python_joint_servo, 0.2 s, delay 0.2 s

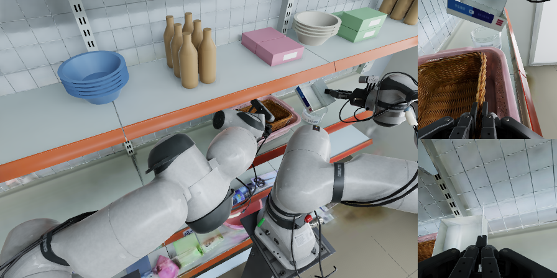R joints 39 -79 -105 -115 0 140 -79, 361 -832 189, 93 23 -29, 13 -94 -33, 3. L joints -91 70 39 -67 -124 151 107, 368 -522 89, 12 -83 -54, -99 -6 -13, 11. Camera -223 75 839, 62 -31 -72, -44 -90 0
right.servo_j([0.679, -1.376, -1.836, -2.011, -0.009, 2.441, -1.385])
right.gripper.move(0.003)
left.servo_j([-1.581, 1.213, 0.678, -1.178, -2.158, 2.637, 1.869])
left.gripper.move(0.011)

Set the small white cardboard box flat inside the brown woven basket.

right.gripper.move(0.000)
left.servo_j([-1.563, 1.242, 0.668, -1.159, -2.162, 2.636, 1.845])
left.gripper.move(0.024)
